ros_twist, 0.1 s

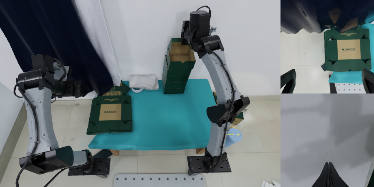R 541 -191 440, 94 0 -35, -35 2 -94, 2. L 276 356 318, 45 -2 -89, 0 -100 2, 98. Camera -131 30 903, 55 1 -84, -2 -100 -2

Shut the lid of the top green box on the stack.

right_twist: {linear: {x: 0.004, y: 0.004, z: -0.009}, angular: {x: 0.00, y: 0.00, z: 0.00}}
right_gripper: {position: 0.003}
left_twist: {linear: {x: 0.000, y: 0.000, z: 0.000}, angular: {x: 0.00, y: 0.00, z: 0.00}}
left_gripper: {position: 0.098}
